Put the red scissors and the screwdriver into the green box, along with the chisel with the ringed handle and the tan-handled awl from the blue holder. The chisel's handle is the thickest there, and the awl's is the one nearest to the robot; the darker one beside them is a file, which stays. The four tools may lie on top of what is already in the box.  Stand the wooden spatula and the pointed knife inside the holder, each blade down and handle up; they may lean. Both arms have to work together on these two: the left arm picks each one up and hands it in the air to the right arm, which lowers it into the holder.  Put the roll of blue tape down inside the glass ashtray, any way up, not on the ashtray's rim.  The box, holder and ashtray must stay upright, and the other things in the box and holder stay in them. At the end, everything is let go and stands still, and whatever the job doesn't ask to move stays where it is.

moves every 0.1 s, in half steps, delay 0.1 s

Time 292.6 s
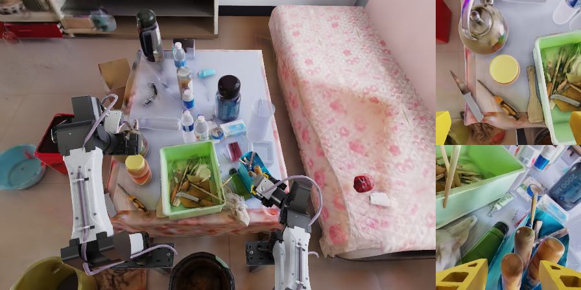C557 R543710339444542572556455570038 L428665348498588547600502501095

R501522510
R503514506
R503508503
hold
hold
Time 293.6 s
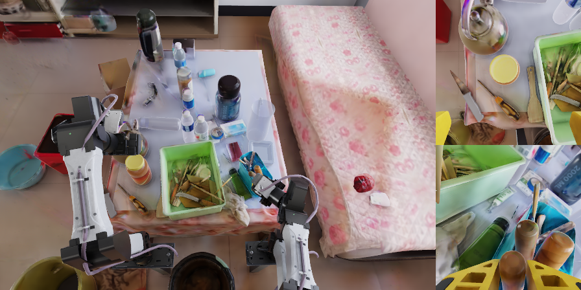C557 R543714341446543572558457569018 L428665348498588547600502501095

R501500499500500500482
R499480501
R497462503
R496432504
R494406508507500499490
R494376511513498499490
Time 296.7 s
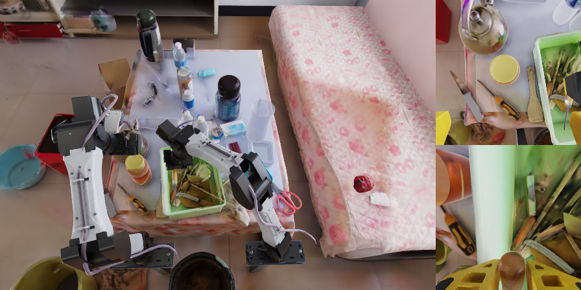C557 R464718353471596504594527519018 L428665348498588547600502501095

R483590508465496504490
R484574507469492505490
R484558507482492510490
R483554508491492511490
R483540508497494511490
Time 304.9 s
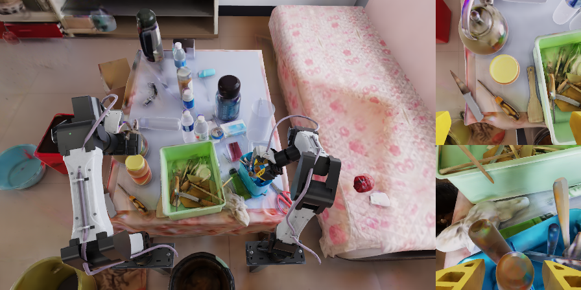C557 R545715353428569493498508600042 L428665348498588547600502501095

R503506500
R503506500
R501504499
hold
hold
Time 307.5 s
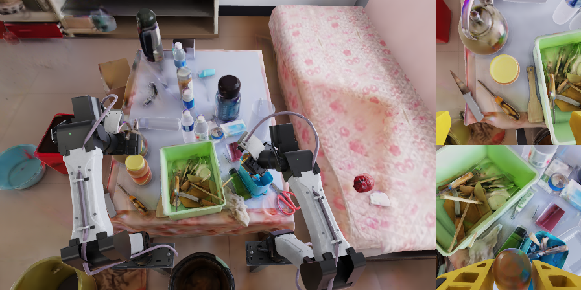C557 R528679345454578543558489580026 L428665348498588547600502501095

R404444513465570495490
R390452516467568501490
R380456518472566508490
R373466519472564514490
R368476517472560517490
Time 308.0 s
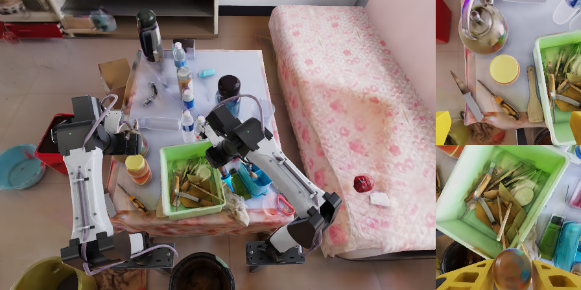C557 R502675343473593526579506561026 L428665348498588547600502501095

R370502525476554513490
R371524529479548510490
R387554536482542504490
R401574539483538500490
R428594538483534500490
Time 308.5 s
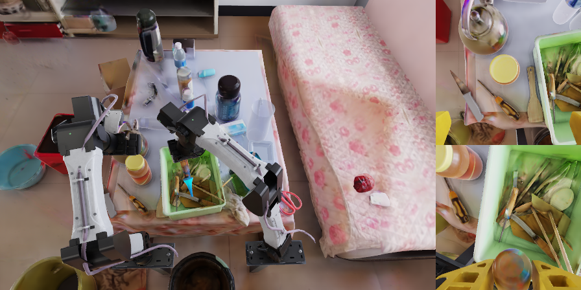C557 R475686348480597514593514535026 L428665348498588547600502501095

R443608536482530501490
R466614528477524505490
R483628517467520504490
R499628507462510501490
R501618504460504500490
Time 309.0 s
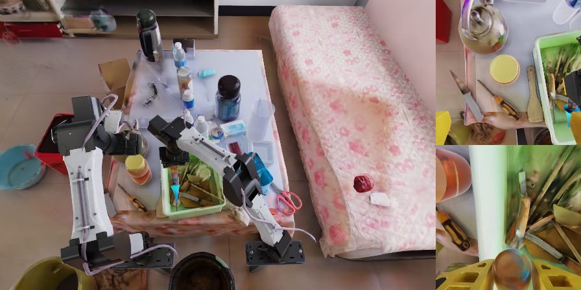C557 R465713353484599502597516519026 L428665348498588547600502501095

R499596499463498500490
R493580499467494504490
R487560504482494510490
R484546510493496513490
R487530510500496511490
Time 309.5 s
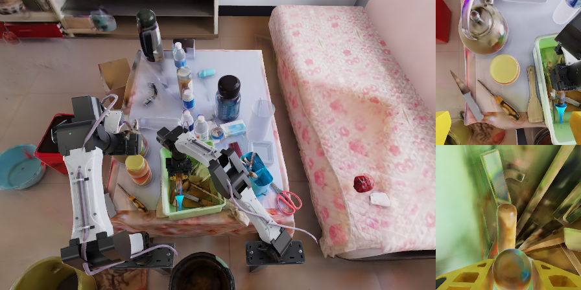C557 R466737353488597480598514513026 L428665348498588547600502501095

R497530503499496507490
R501520501
R504512504
R503508506
R501506507
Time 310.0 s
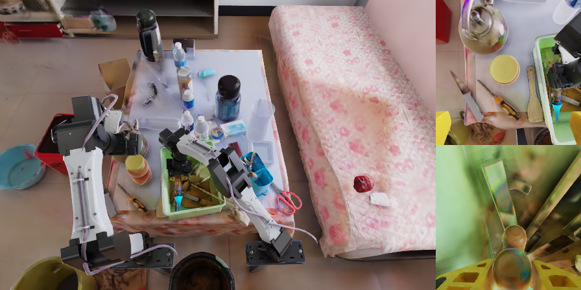C557 R465741353484596478597519513026 L428665348498588547600502501095

R501506507
R501506507
R501506507
R501506507
R501506507503498500514 L500500500500500500462
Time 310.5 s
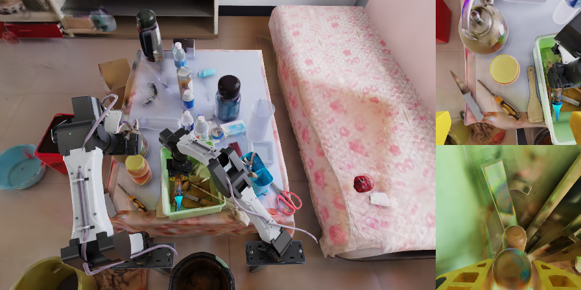C557 R465741353484596478597519513026 L428665348498588547600502501095

R501506507503498500511 L500500500500500500462
R501506507503498500509 L500500500500500500482
R506502503
R504502501
hold
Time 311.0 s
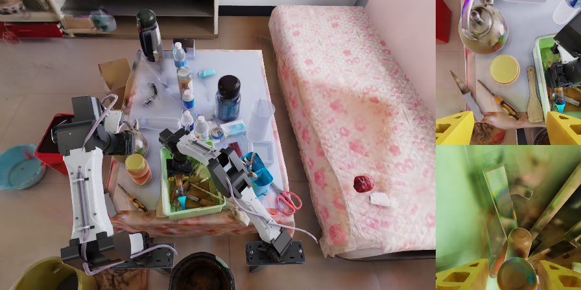C557 R465741353484596479597519514036 L428665348498588547600502501057

R501480501
R501458501
R497434506517504503500
R486412514537506509500
R489382514555512513500
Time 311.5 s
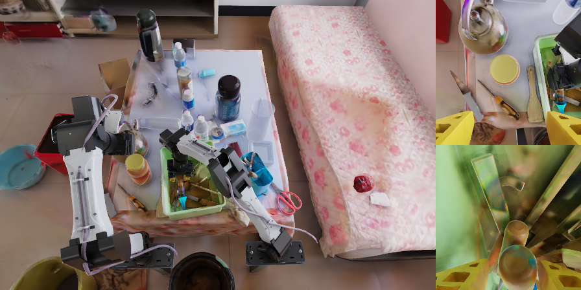C557 R467741353486597480597517515036 L428665348498588547600502501057

R489348511565516515500
R504344527564514513500 L499516496499494499500
R524362544558512510500 L499530490496488499500
R563396578548506503500 L495564477493474496500
R593418603541498499500 L492586466493462496500
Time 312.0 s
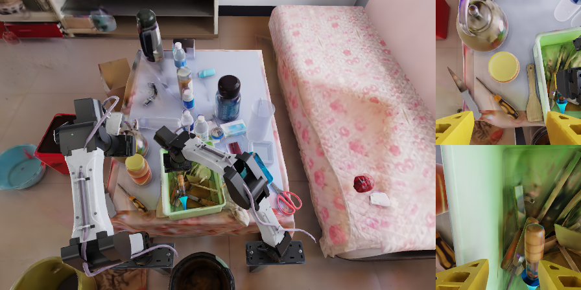C557 R466721356478596515596519519036 L428669347498589545600501504057

R624432617540494500500 L489610455489450494500
R636438613541488505500 L488624450486442494500
R641448594537484503500 L485634448484436493500
R639458584531482503500 L483638446484432493500
R628474584525484503500 L482638448486430494500
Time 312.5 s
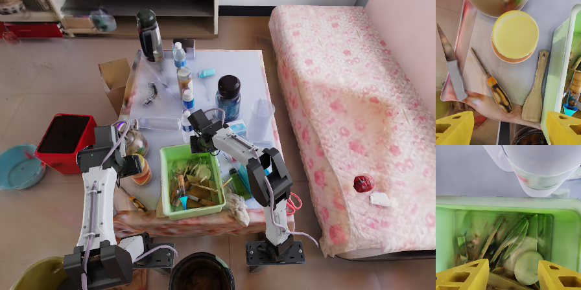C557 R492716380477590536596515522036 L427695338490594534594498533057

R620484587520486506500 L482638448486430494500
R593490594520492503500 L483638452487436496500
R570500602518496499500 L483638455489440497500
R525526608516502487500 L483624469490456499500
R489532614519508479500 L485612479490470499500
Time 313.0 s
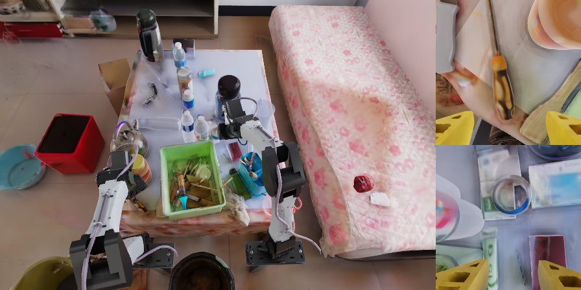C557 R517720400479586547597511523036 L425724330484596521575499566057

R475538597519508482500 L486580489493484501500
R477544576517508486500 L487560487494490503500
R487536552513506493500 L489532489496492504500
R493524538510504496500 L490516487497494503500
R493496530510502499500 L490508490497494503500
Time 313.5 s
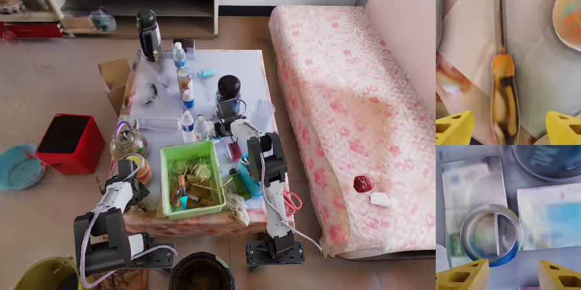C557 R514736414489586551598500521036 L424738330483597517570500571057

R491474525510502501500 L492506491
R490464524511502503500 L492506494
R489464523511500503500 L492506494
R489466520510500504500 L493506493
R489466520510500504500 L496504493
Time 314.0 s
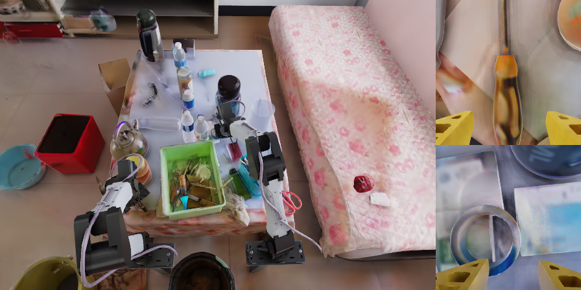C557 R515738415490585551598499520036 L424739329482597516569500572057

R491470517508500503500 L497502497
R493478510
R494486506
R497490503
R497490503
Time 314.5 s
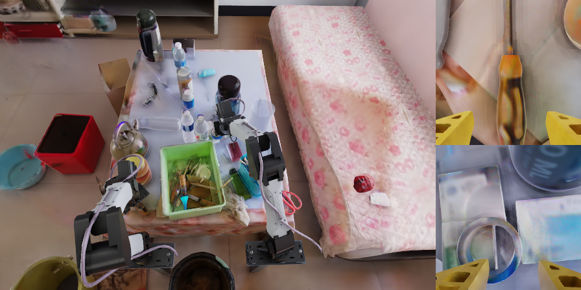C557 R514736417489584554598499520036 L423739328481597516568501573057

R499492501
R499492501
R500494500
R500494500
R500494500
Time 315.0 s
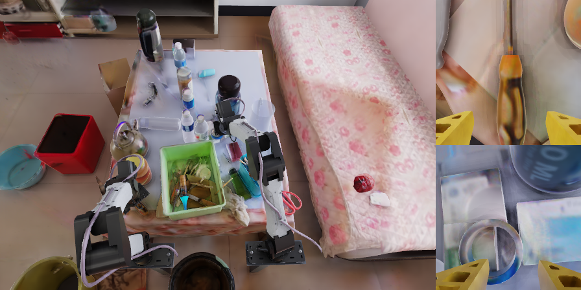C557 R513735417489583554598499521036 L423739328481597516568501573057

R500494500
R500496500
R500496500
R500496500
R500496500
R500496500
R500496500
R500496500
hold
R504510504500500500489 L499512501
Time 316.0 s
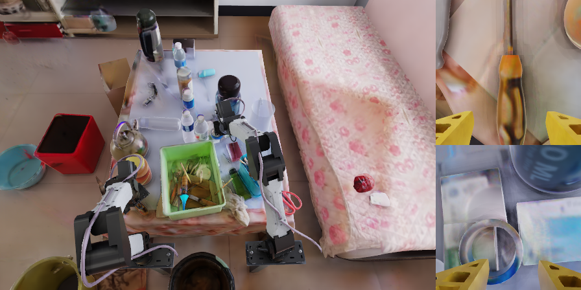C557 R513735417489583554598499521036 L423739328481597516568501573057

R508524509500502500489 L497524503
R508542511500502500494 L497540500
R508562511 L499546499
R511576506492502497500 L500548497
R511590500487500496500 L499544496
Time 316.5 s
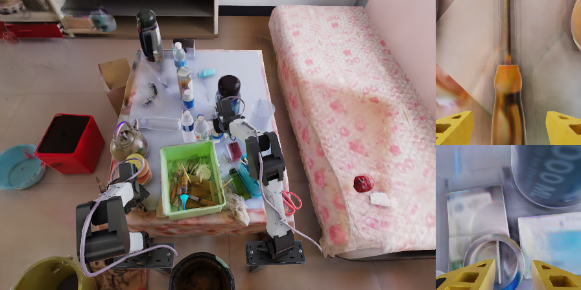C557 R512734421488580559598500520026 L422746330481597517568501574057

R511580497487500496500 L499536496
R510562499492500497500 L501528496
R508546500493500499500 L503516497
R510546499492500497500 L503508497
R510546496492500497500
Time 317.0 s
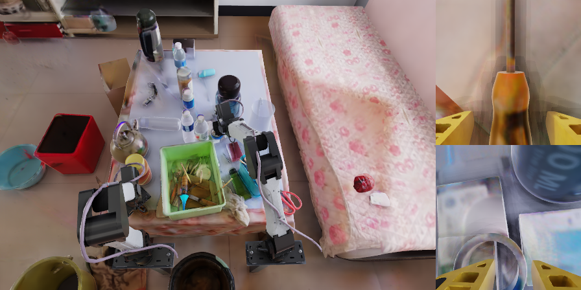C557 R512739421488581558598500520026 L422752330481597516567501574057

R510548496492500497500
R511546492492500497500
R510532496493500499500
R506512497
hold
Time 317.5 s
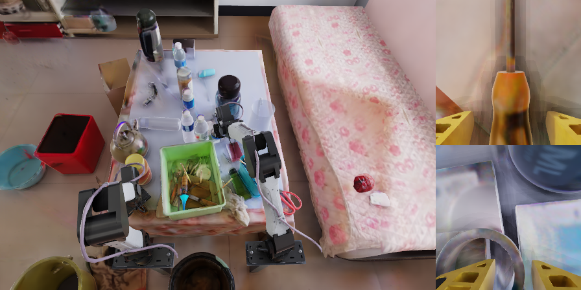C557 R513744420489583555598499520026 L422752330481597516568502574057

hold
hold
hold
R499500499500500500473 L501500501501498499460
R499500499500500500473 L501500501501498499460
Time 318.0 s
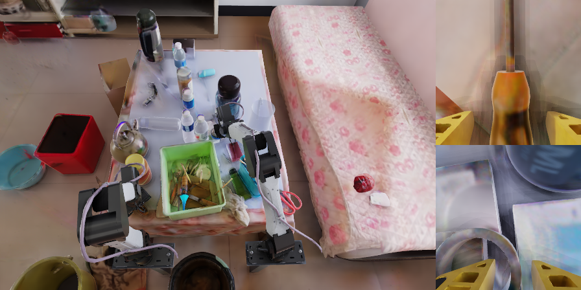C557 R514745420490583555598499520017 L422752330481597516568502573046

R499500499500500500492 L501500501500498500466
R499500499500500500492 L500500500500498500473
R499500499500500500492 L500498500500498500473
L500498500500498500473
R499482499 L501482499
R500464500 L503464497
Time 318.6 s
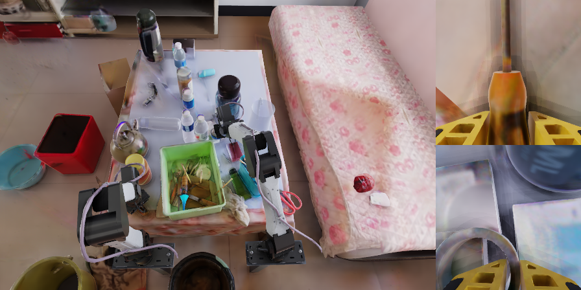C557 R514745420490583555598499520008 L422752330481597516568502573029

R503432500 L508424500504500501490
R504402501 L510388513513502504490
R523384492516500502492 L520354528528504514490
R538372488525500503492 L529340533538508521490
R564380459527500502492 L545344529538512524490
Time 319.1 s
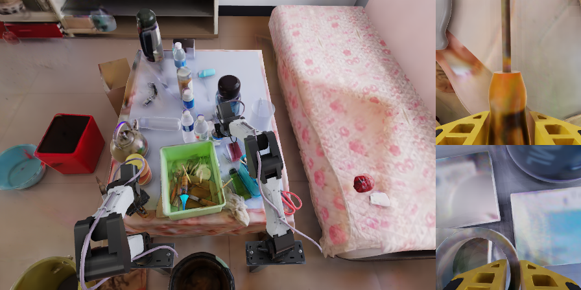C557 R516739417491585552598498520008 L427737324482597514570503571029

R582404436523498500492 L549352524535512524490
R595424414516494502492 L572380539525522517490
R600430407511490503492 L587402552517530509490
R611436422513482507492 L606434562504540501490
R618442437514476509492 L616456563496548496490
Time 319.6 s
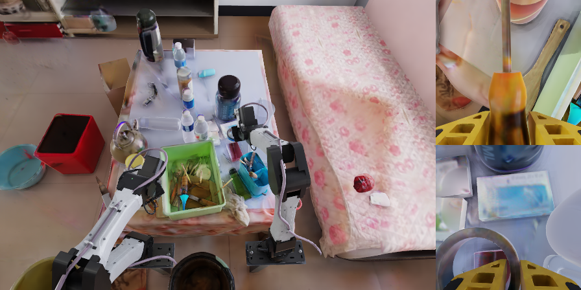C557 R535723403490579561598497520008 L444715328479594528584503553029

R615472454513470507492 L614472559492550494490
R604498463510462507492 L611480553490552490490
R572534474503456503492 L593498546493546490490
R547558482496454499492 L579516540496538490490
R514584486493462499492 L549548524497526494490
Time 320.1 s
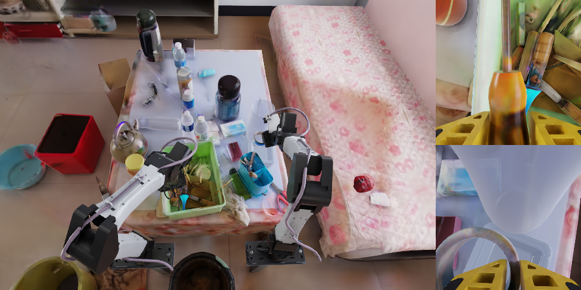C557 R563722397480576562595500531008 L464716337490597524596504527029

R494594491494472500492 L532570516500518494490
R489566497501482501492 L511584500499512499490
R490556490500488503492 L500592486494508503490
R490540484497494503492 L499584487494506503490
R493526484496496504492 L501572493497506503490
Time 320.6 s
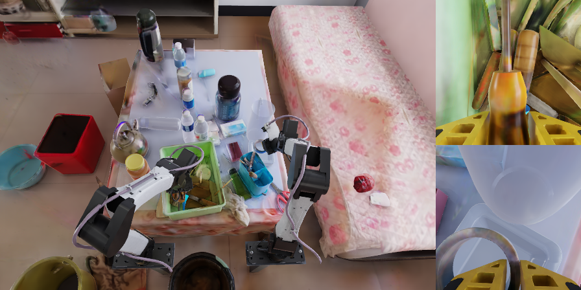C557 R564736398474577557590499543008 L469732341495597525598500520029

R494514486 L503556494497506503490
R494510489 L501544493499506501490
R494510489 L503522494
R494512489 L503510494
R496512487 L503508494
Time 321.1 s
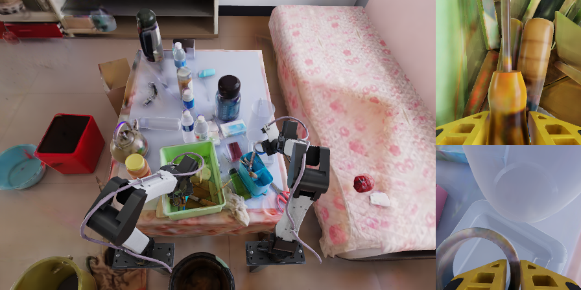C557 R563737397473578557590499544008 L469741340495597524598500519029

R497508491 L503508494
R499504496 L503508494
L503508494
L503508494
L503508494
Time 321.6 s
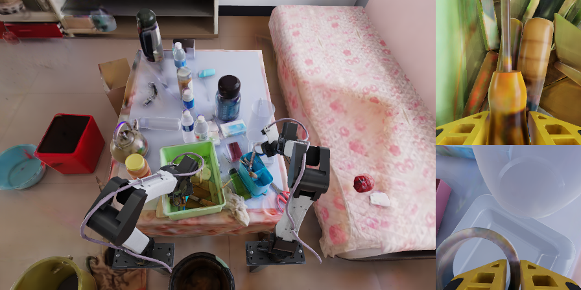C557 R563738396471578556589501545008 L469741341495597525598500519029

L503508494
L503506494
R506508500 L503508494497504503514
R510518501 L503508494497504503514
R508528500 L503506494499504501512
R504534499 L504502496
R499532499 L504498499
R499530499 L503498500
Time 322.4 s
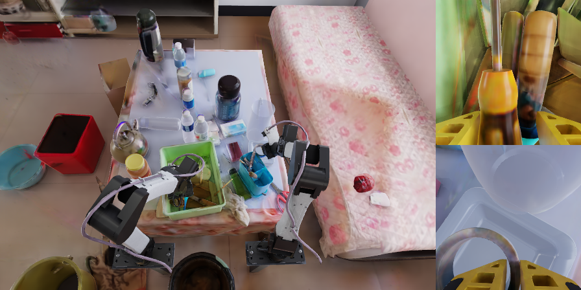C557 R564743396472578556590501544008 L469742340494597523598501519041

R499518499 L501496501
R497508497
hold
hold
hold
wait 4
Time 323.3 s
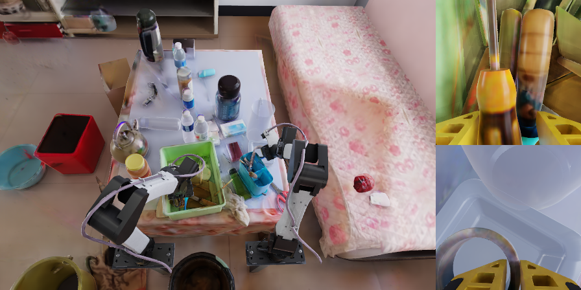C557 R564746396471578556590501545008 L469742339495597524598501517041

hold
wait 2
R500500500501500499514
R501500499501500499509
R501500499500500500506
R504502499
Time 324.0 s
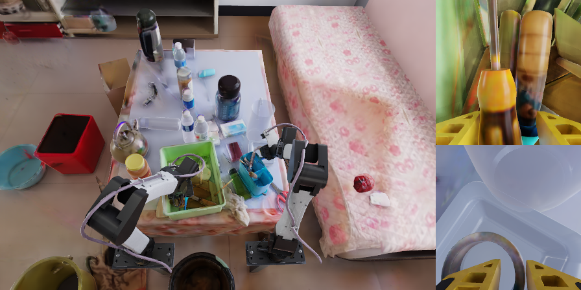C557 R564746396470577556589501545018 L469742340495597524598501517041

R504502499
hold
R504482499 L500482500
R503460500 L500462500
R504424499 L501428504
R507392507 L510402516
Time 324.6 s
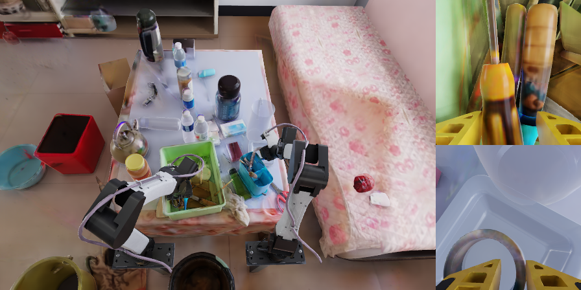C557 R563745393470580553589504545017 L468740337493597521598503517041

R517378494511500497500 L514378526507500496500
R528378480518496496500 L513372524507500496500
R543398435513492496500 L500390517509502494500
R545424391504488499500 L487408513511502492500
R546448367499482499500 L452444500514504489500
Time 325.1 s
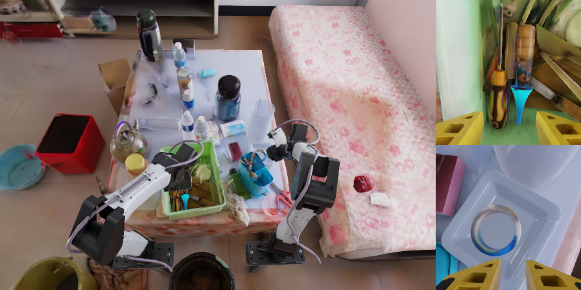C557 R568731381471582549589505544017 L468718338495597524599501517041

R549454370500478497500 L419470492517504486500
R541466376504474496500 L394502475518508485500
R533478380507472493500 L390526465517514486500
R513500405509474492500 L404552465516520487500
R501516429509476489500 L424568468516526487500
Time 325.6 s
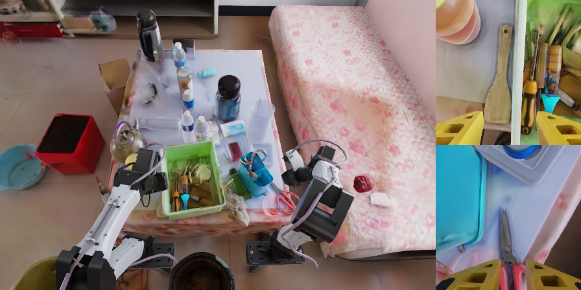C557 R578727350467587537586512549017 L447714336502592540597489521041

R489540469509482492500 L456588476511528489500
R489558494510488493500 L485596484510528487500
R490554510507494496500 L518592499506524489500
R486550506 L538590505499518490500
R489528506 L540572503494510491500
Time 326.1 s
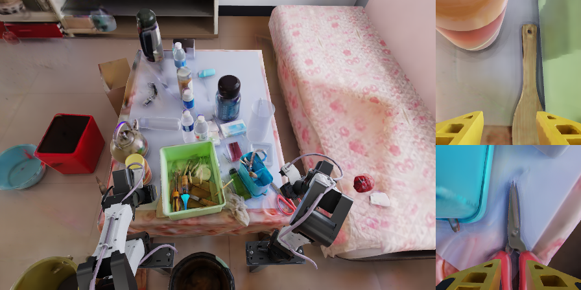C557 R577738344468587538582506556017 L438731335510586550598483510041

R494510506 L533558496489504491500
R499500507 L516536493490498493500
R500496508 L507522493492496494500
R500498508 L503514492493496496500
R500498508 L503512492494496497500
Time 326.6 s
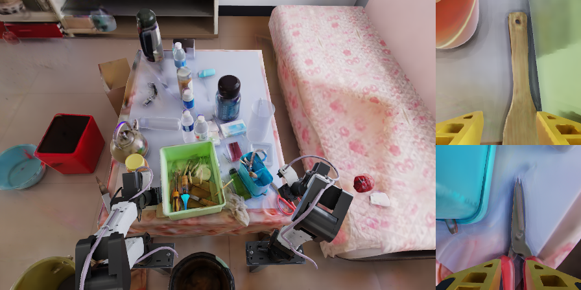C557 R576741344467587537582506557017 L442738336514586549598481506041

R501496507 L503512492494496497500
R501496504 L501512493493496499500
R501496504 L500508494496498499500
R501496504 L499504496
R501496504
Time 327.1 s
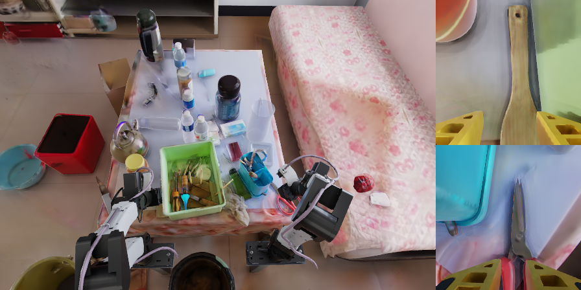C557 R576741344467587537582507557017 L443740335514587547598480507041

R501496504
R501496504
R503496506
R501496504
R501496504
R504496504
R504498504
R503498503
R503498503
hold
R500510506500498500527 L503510506499500501494
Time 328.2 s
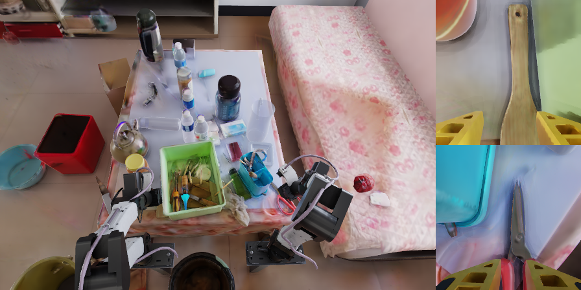C557 R576740344468587537582506557017 L443740335514587547598480507041

R497524508500498500527 L504520510499500501494
R493540510499496501514 L506532514
R489550506 L508540511
R484554498494498503500 L508542511
R480554491493500504500 L507540510494498497500
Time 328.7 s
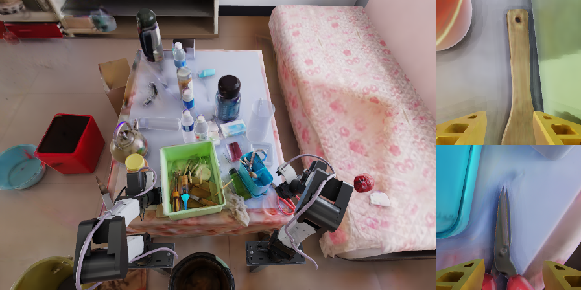C557 R577745349469586540581502559043 L444744338514586549598481506036

R477550483491500506500 L521532507494498497500
R476548476487502507500 L535524505
R480534474489502506500 L541518502
R482524473490502504500 L541514502497500494500
R485520473490502504500 L528510500497500494500
